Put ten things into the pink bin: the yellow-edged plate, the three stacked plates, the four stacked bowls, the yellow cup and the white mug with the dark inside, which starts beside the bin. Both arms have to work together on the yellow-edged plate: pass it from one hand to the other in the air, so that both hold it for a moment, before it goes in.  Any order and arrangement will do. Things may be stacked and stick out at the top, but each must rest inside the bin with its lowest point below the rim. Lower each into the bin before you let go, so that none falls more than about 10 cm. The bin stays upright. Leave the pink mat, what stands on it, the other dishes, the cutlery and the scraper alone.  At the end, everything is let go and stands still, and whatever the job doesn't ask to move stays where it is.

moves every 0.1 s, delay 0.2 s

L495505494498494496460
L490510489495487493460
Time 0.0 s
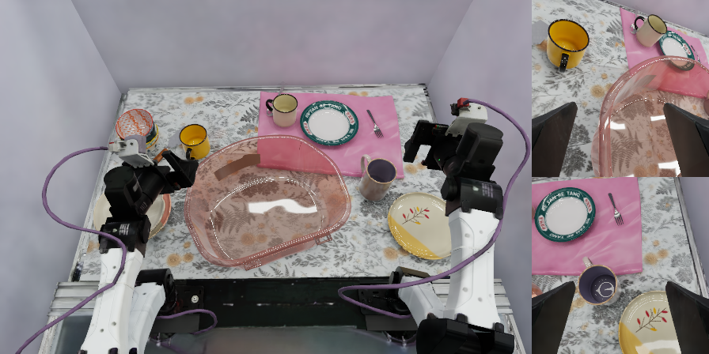C559 R597669374508543590599508488091 L447680372528524593588455485091

L485515483493481490460
L481516481492477488485
L480518481491476487489
L478521482489474486500
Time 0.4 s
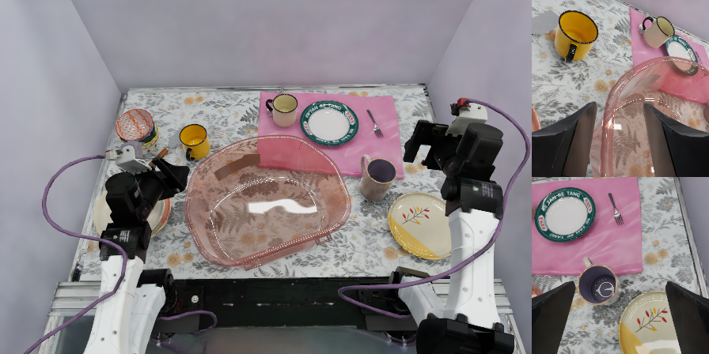C559 R597669374508543590599508488091 L445682369520526595587450496045

L478524481488474485500
L477523480489473485500
L477523479490473485500
L476523478489473486500
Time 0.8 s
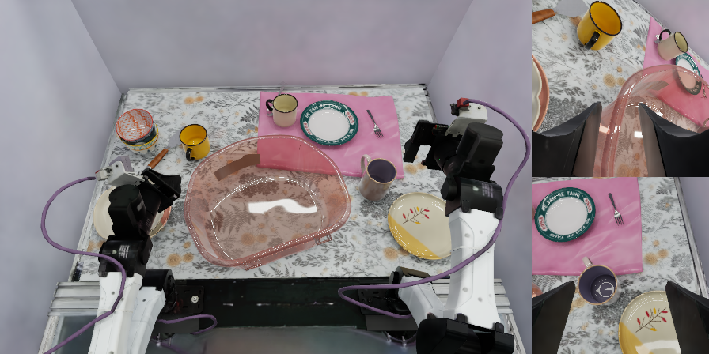C559 R597669374508543590599508488091 L440686364502532595578440518038

L476523478489472486500
L476523477489472486500
L477521476490472486500
L476517476491472487500
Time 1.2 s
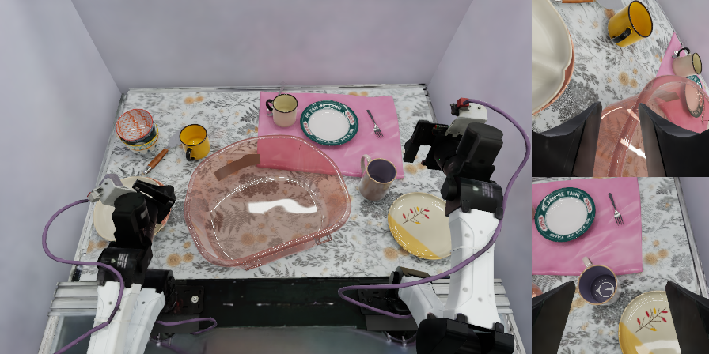C559 R597669374508543590599508488091 L434692358486542589563434541038

L476515476492472487500
L476513476493472487500
L477510475493472487500
L477508475493472487500
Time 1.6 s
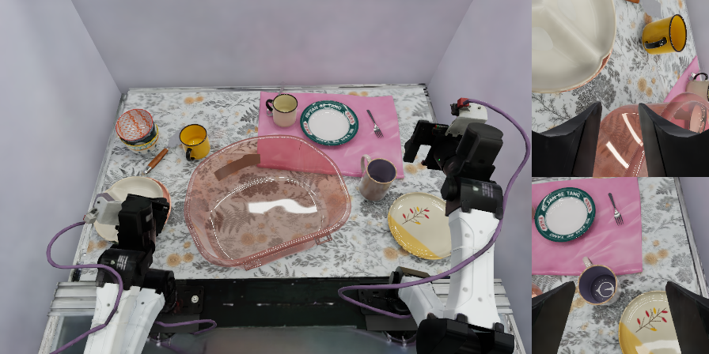C559 R597669374508543590599508488091 L429700353471555579542433562038

L477508475493472488500
L476510475492472488500
L478512475491473488500
L479511475492473488500
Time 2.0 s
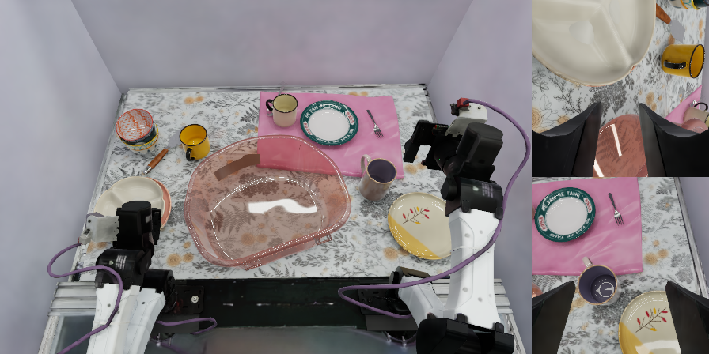C559 R597669374508543590599508488091 L423704347461565566516435574038

L488506482494482490500
L492505484495485491500
L494504486495487491500
L493504486495487491500
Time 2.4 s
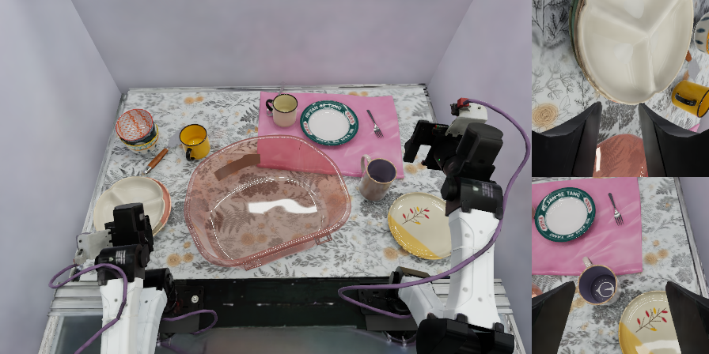C559 R597669374508543590599508488091 L416709340453574548489441580038

L495501489496490493500
L497500491497493494500
L499499493498495495500
L498499493498494495500
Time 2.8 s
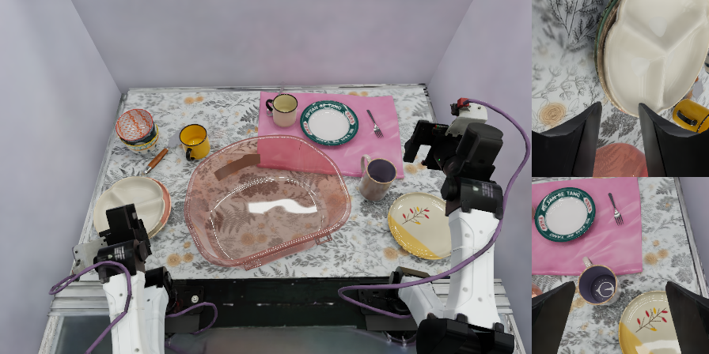C559 R597669374508543590599508488091 L413712337453579539475446580038

L497500492497493495500
L497501492496493495500
L497501492496493495500
L498499494497496496500
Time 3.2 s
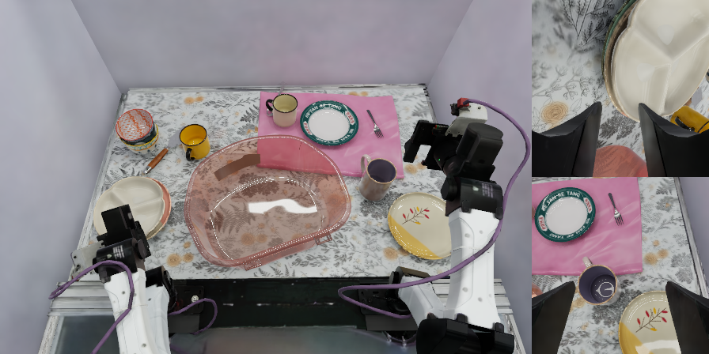C559 R597669374508543590599508488091 L412713335454581535468448579038

L500497496498498498500
L501495497
L502495498
L501495498
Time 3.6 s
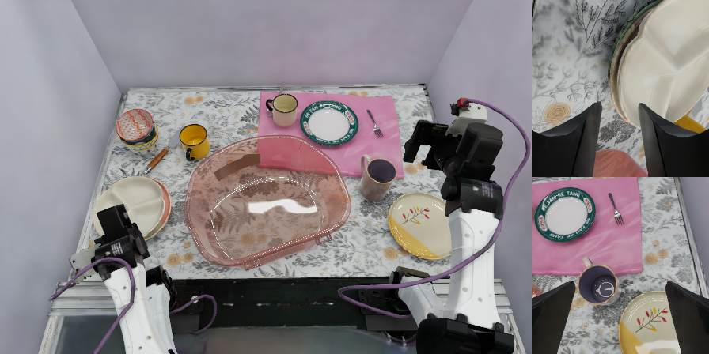C559 R597669374508543590599508488091 L411714334454584531462450578038

L501495498
L501495498
L501497499
hold
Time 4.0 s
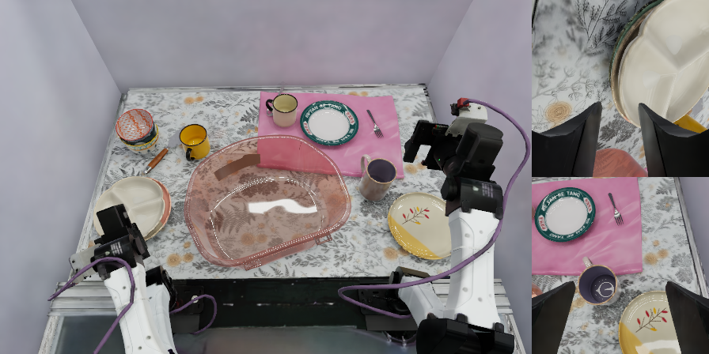C559 R597669374508543590599508488091 L411713334455584530462451578038

hold
hold
hold
hold
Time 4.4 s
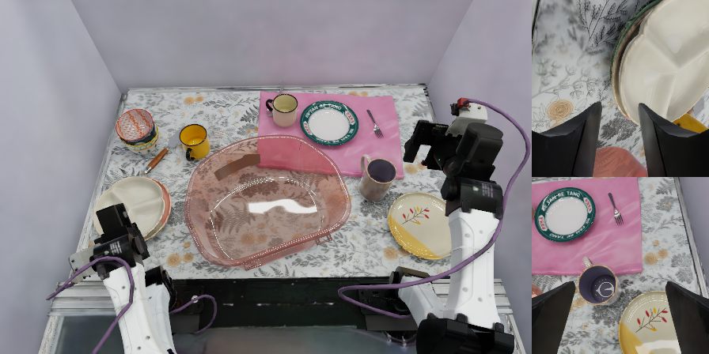C559 R597669374508543590599508488091 L411713333455584530462452579038

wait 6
L496505504501499499500
L494510507502499498500
L493519512
L495528516
L498531516500504498500
L498526516501503499500
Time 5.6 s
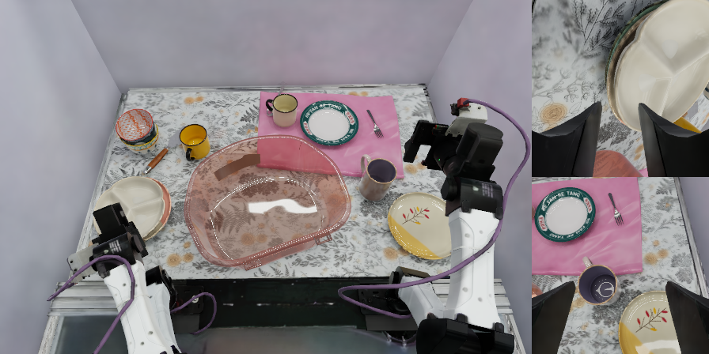C559 R597669374508543590599508488091 L409715335454584529459451577038

L499517514502503500500
L500513511502503500500
L500510507502501500494
L500509503501501499494
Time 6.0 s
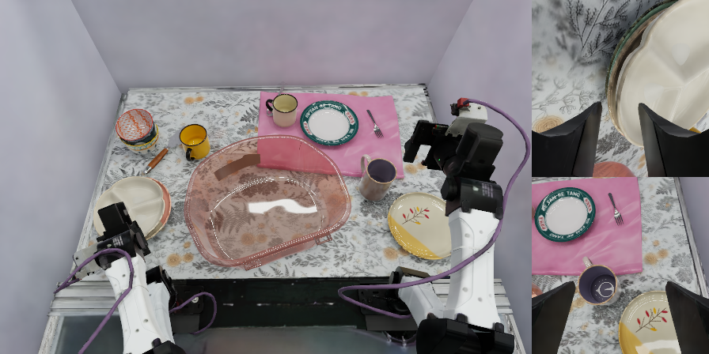C559 R597669374508543590599508488091 L409721338456585530461452578038

L501509501
L501509500
L503510500
L503509500
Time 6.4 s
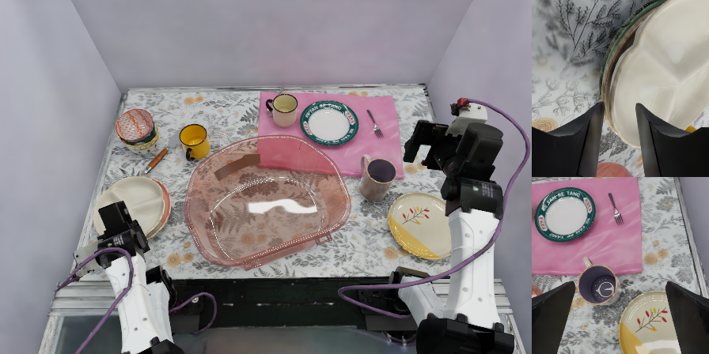C559 R597669374508543590599508488091 L408721339455584531461450578033

L502505500500501499495
L501501500500501500495
L500500500500500500490
L500500499500500500493
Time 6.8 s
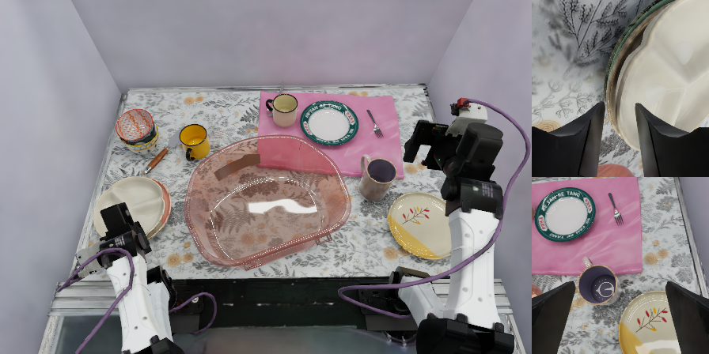C559 R597669374508543590599508488091 L409723339457585531461451578030

L500501499500500500489
L500501499500500500493
L500501499500500500489
L499499500500500501493
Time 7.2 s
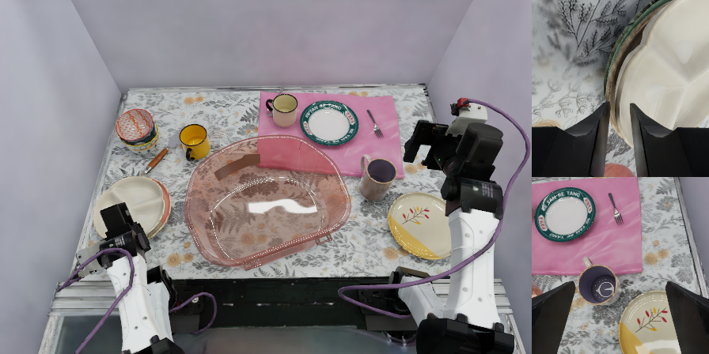C559 R597669374508543590599508488091 L409723339457585531461452579016

L499499500500500501486
L499500500500500501490
L499499500501499501495
L499499501501499501495
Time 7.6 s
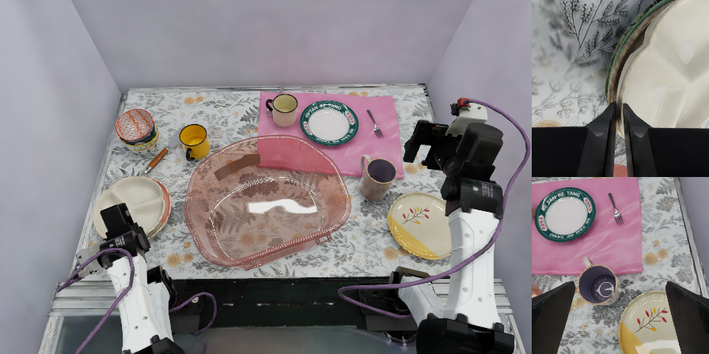C559 R597669374508543590599508488091 L409724339457585531461452579006

L499489501501499501495
L499479501
L498466501
L498453501
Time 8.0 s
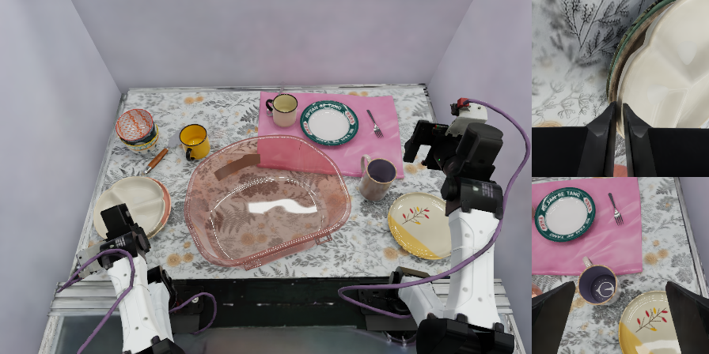C559 R597669374508543590599508488091 L409724339457585531461452579006

L495456506503499502495
L493463512507499504495
L491472514509499505495
L492477514509499504495
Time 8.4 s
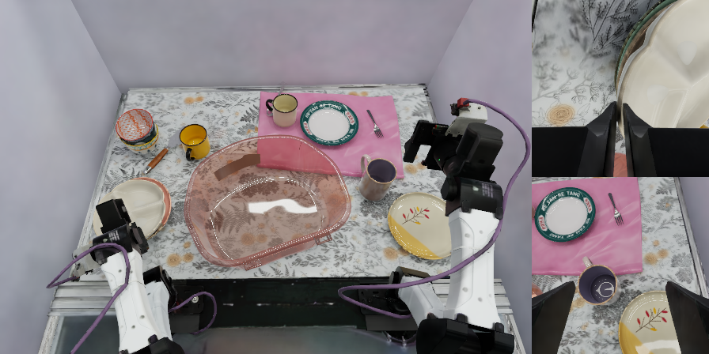C559 R597669374508543590599508488091 L411718336460588524460459582006

L491476516510498505495
L491475518511498505495
L491476518511498505495
L491480515509498504495
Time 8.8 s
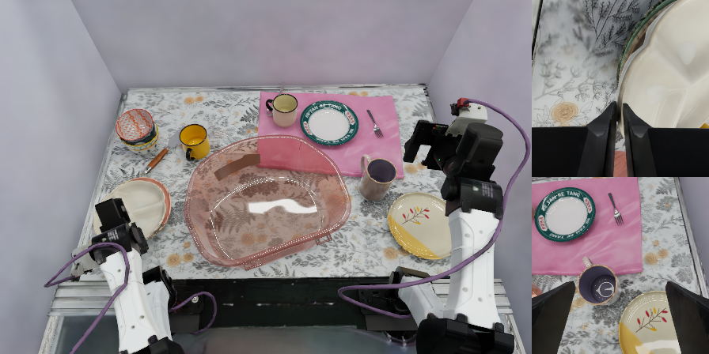C559 R597669374508543590599508488091 L411718335460589524461460583006

L493488512507498503495
L495494507504498502495
L497498504
L498500501
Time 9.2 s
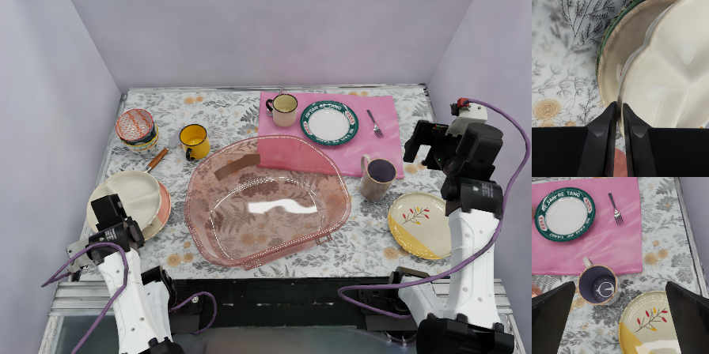C559 R597669374508543590599508488091 L409712338457585530461453579006

hold
hold
hold
hold
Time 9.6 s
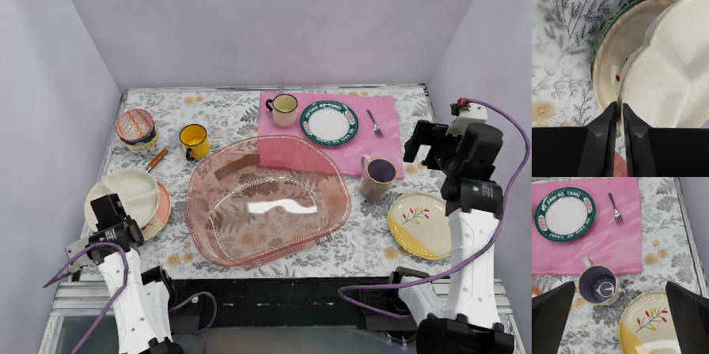C559 R597669374508543590599508488091 L409712339456585530461452578006

L508487503501505499495
L515472506503510499495
L526453510505517499495
L534443512506521498495
L545449509503525497495
L552460506500526496495
L554479500496524497495
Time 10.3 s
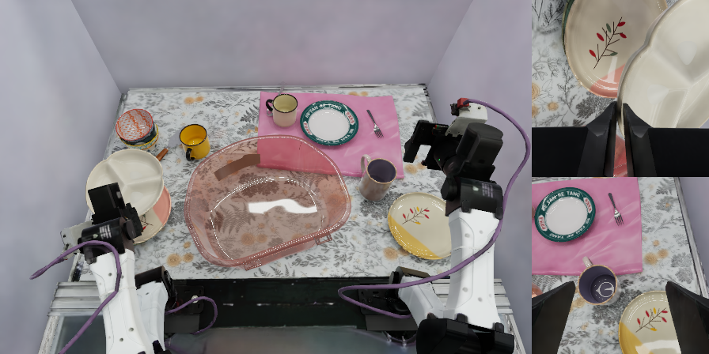C559 R597669374508543590599508488091 L414696344459580544474443578006

L550491496494520499495
L536499493494513501495
L530501494495510503495
L529500497497509504495
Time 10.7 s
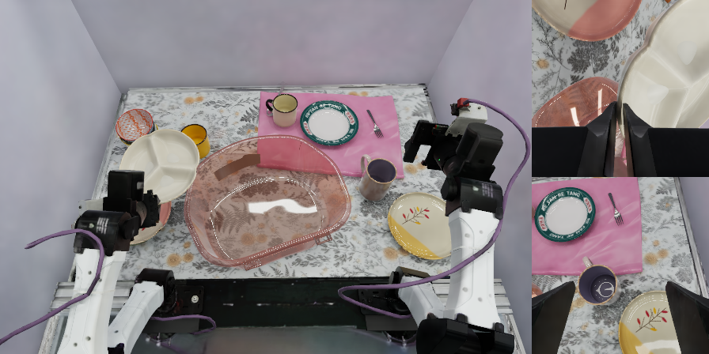C559 R597669374508543590599508488091 L435686348480580556502443582006

L525498499499507505495
L530499500499510505495
L529501501499510506495
L525502502500509507495
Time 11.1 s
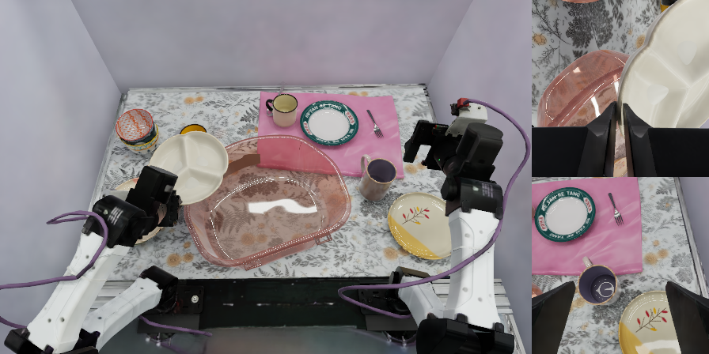C559 R597669374508543590599508488091 L446686347487581557514445582006

L527506502500510506495
L528509503501510506495
L530510505502511505495
L530517505502510505495
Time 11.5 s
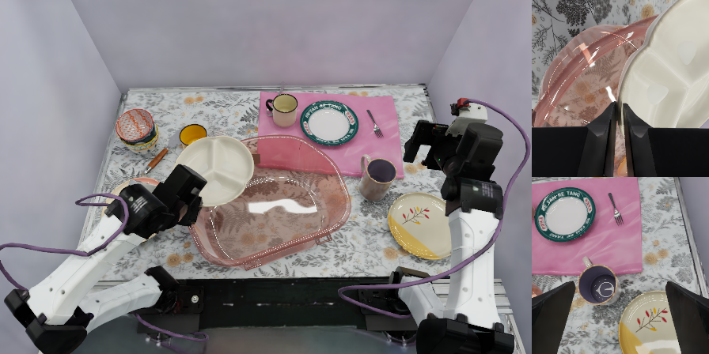C559 R597669374508543590599508488091 L458688348492583555528449581006

L529524506501509505495
L528531505500509506495
L515528503500506507495
L513532502499506507495
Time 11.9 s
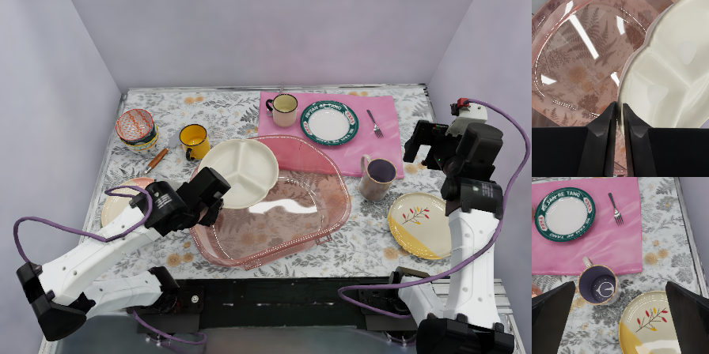C559 R597669374508543590599508488091 L471691348499583556538448577006

L513534502500507506495
L519540502499509507495
L513534500499508507495
L513535499498508506495
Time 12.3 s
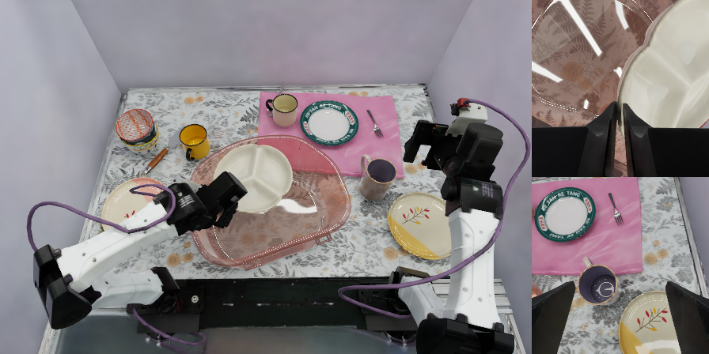C559 R597669374508543590599508488091 L479699350502583555544450575006

L512536499498508505495
L516543499498509505495
L510538496497509506495
L507539494497508505495
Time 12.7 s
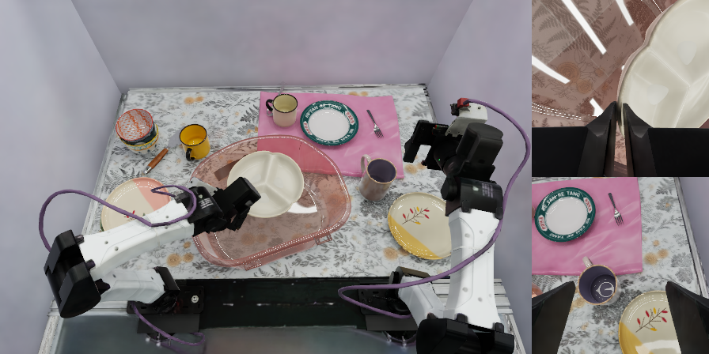C559 R597669374508543590599508488091 L485707351503584555549451572006

L503535494498507503495
L502536496499506503495
L500536494498506504495
L498529493498506504495
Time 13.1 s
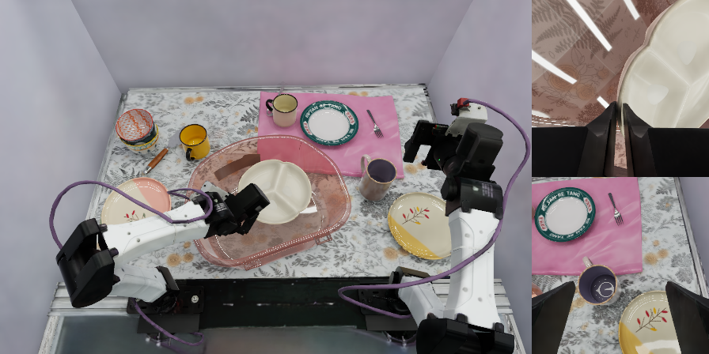C559 R597669374508543590599508488091 L490717351505584553554453570006

L497524493498505503495
L495520494499504503495
L493521493499503503495
L491522492498503504495
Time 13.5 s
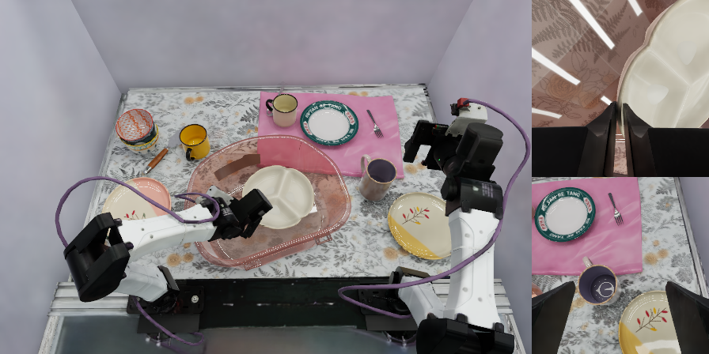C559 R597669374508543590599508488091 L492724352507584553556453568006

L489522491498503505495
L490521491497503505495
L490520491498503505495
L490518491498502505495
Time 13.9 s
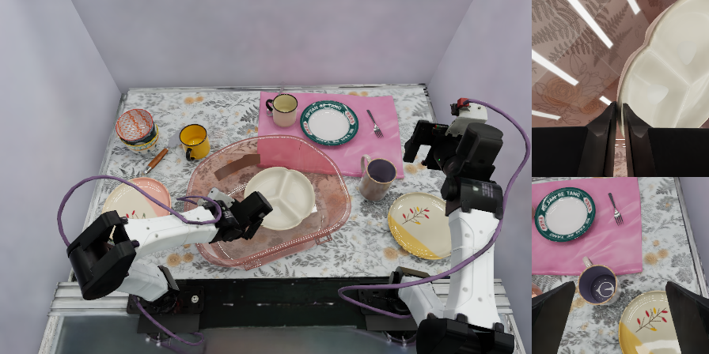C559 R597669374508543590599508488091 L492727352507584553556452568006

L489515491498502505495
L488513491498502505495
L488511492498502505495
L487512491497502505495
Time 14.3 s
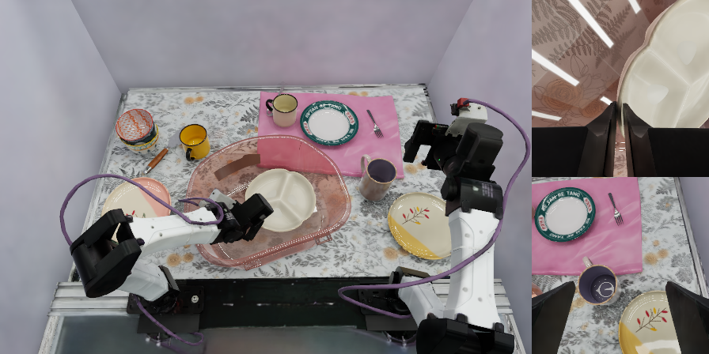C559 R597669374508543590599508488091 L493728352508584553556452567006

L487512491497502505495
L487511492497502505495
L491506494498501504495
L495502497
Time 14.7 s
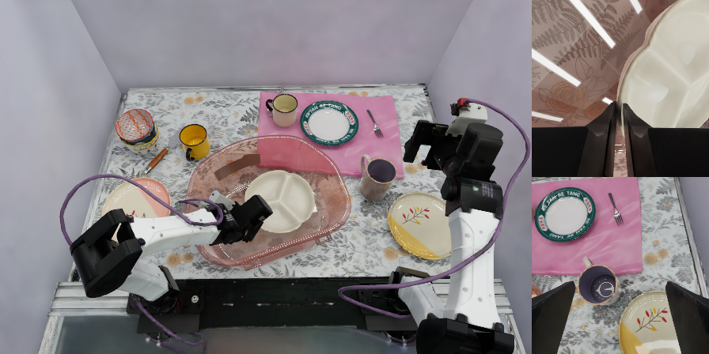C559 R597669374508543590599508488091 L492730351507585553558454567006

L495501497
L495501497
L495501497
L495501497
L496501497
L496502498
L497502498
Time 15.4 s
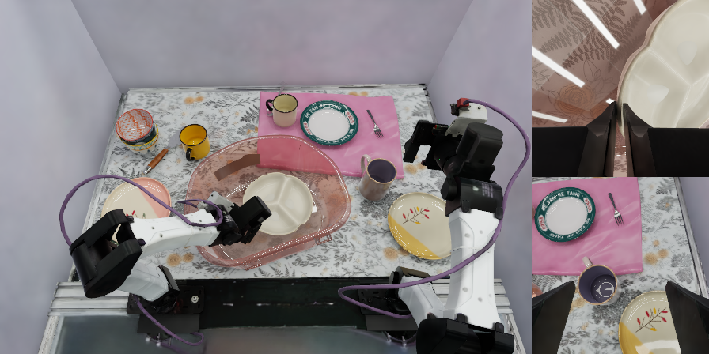C559 R597669374508543590599508488091 L491731350506585552559455567006

L498502499
L498502499
L498502499
L498502499
L498502499
L498502499
L498502499
L498502499
L498502499
L498501499
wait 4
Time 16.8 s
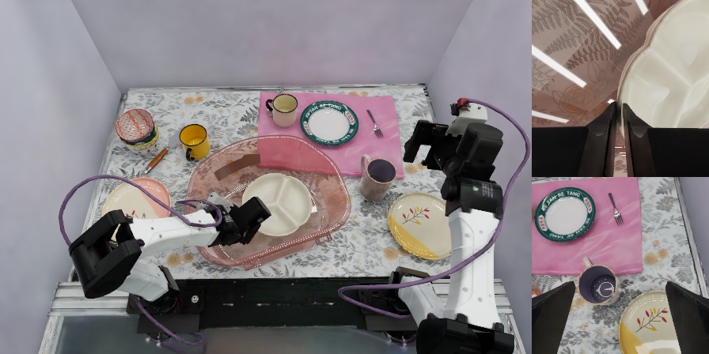C559 R597669374508543590599508488091 L490731350505585552559456567005

L501499501500500500516
L502498503500500500516
L502498503500500500521
L503499502500501500508
L503499501500501500505
L503499501
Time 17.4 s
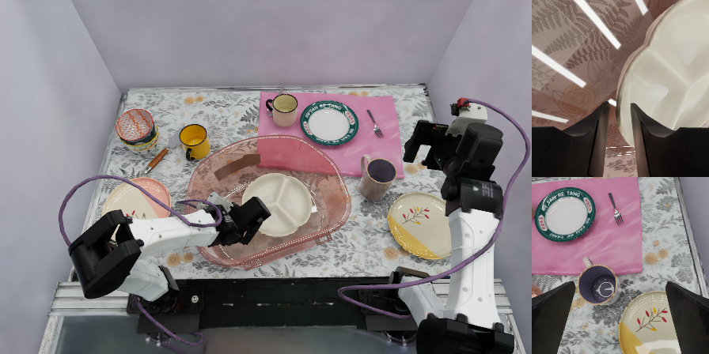C559 R597669374508543590599508488091 L490731350506585552559455567024

L503499501
L503499502
L498486497
L494473493
L486455497496500503500
L478445502493498506500
L466447509488498511511
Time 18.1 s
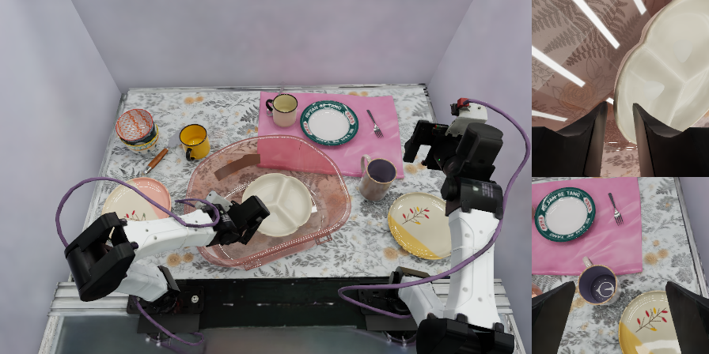C559 R597669374508543590599508488091 L490727350507585553558454567027

L452457510483498515511
L442466508479499517508
L440470506476500516500
L441475506475501516500
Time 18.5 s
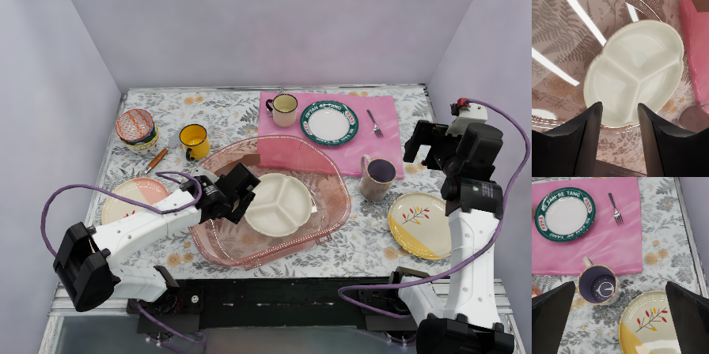C559 R597669374508543590599508488091 L483706358501586551554457572037

L442477506474502515500
L448483503475503513500
L453488501477504510500
L458492499478504509500
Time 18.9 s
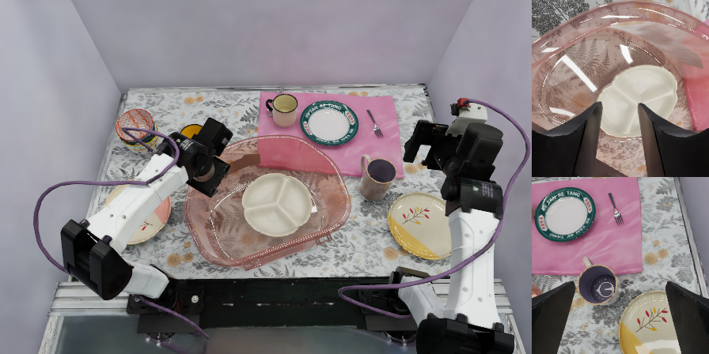C559 R597669374508543590599508488091 L464693369485592536553477582037

L459498500479503508500
L460502504480502507500
L459506505481501507500
L460513507481501507500
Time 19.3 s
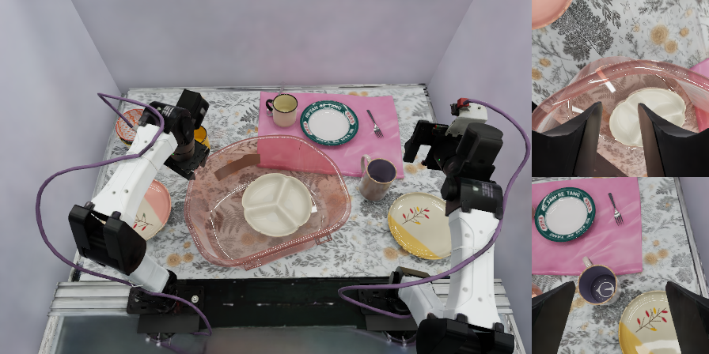C559 R597669374508543590599508488091 L451689374477595523552493585037

L461518508482501507500
L461523509483501508500
L462527509484500508500
L463528510485500508500
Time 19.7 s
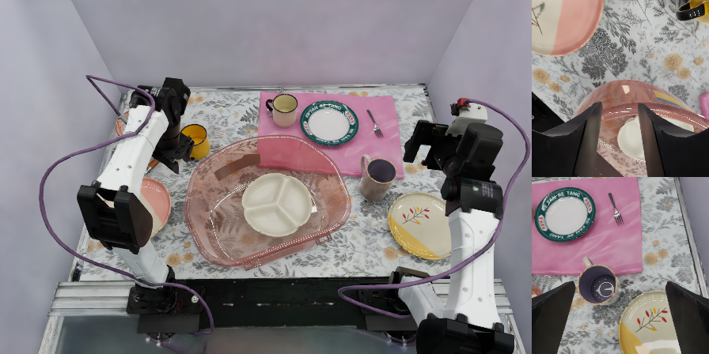C559 R597669374508543590599508488091 L441693380472595511551505586037

L464529511486499508500
L465531513487499508500
L466531513489499508500
L469529513490500507500
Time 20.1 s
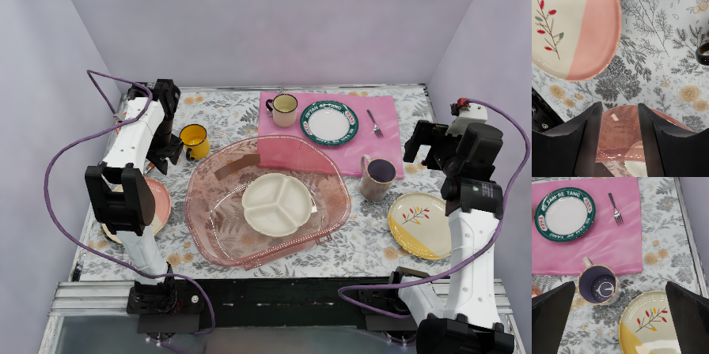C559 R597669374508543590599508488091 L430701384465594498548520586037

L474523510492500506500
L478518510494500506500
L482516507494500505500
L484514506495500504500
